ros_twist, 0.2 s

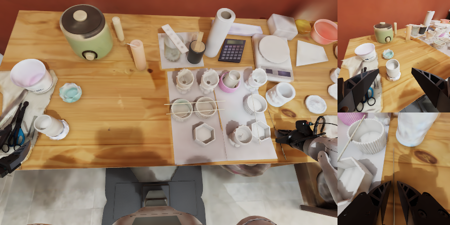R 308 -527 13, 52 6 -85, 12 -99 0, 15. L 257 405 192, 75 -32 -58, -41 -91 -2, 90. Camera 146 1 721, 34 -7 -94, -3 -100 7

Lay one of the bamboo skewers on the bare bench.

right_twist: {linear: {x: 0.001, y: -0.001, z: -0.010}, angular: {x: 0.00, y: 0.00, z: 0.00}}
right_gripper: {position: 0.015}
left_twist: {linear: {x: 0.000, y: 0.000, z: 0.000}, angular: {x: 0.00, y: 0.00, z: 0.00}}
left_gripper: {position: 0.090}
